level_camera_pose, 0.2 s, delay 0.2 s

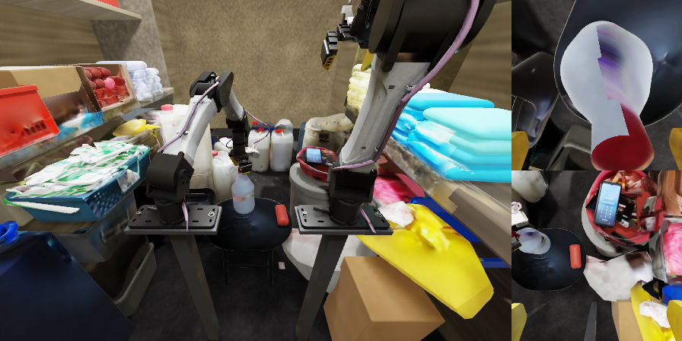R 253 28 594, 0 86 51, 100 1 -2, 94. L -78 470 771, 0 100 -1, 49 -1 -87, 94. Camera 1114, 0 53 85, 100 0 0
R563507398500586551600501498094 L481618443500600499549499413094

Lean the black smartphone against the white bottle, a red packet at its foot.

R563509400500586551600501497094 L482606443500600501551501414094
